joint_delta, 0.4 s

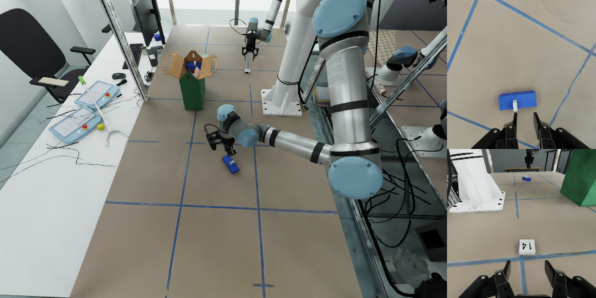R joints 17 -111 88 27 101 5, 208 -441 67, 9 76 -64, 99 -11 0, 66. L joints -53 -79 -114 -111 -129 -74, 372 540 129, -4 -5 -100, 43 -90 2, 33. Camera 388 1115 996, 1 -56 -83, -100 -3 1

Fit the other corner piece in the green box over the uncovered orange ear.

R500500500500500500499 L507537487480510449501
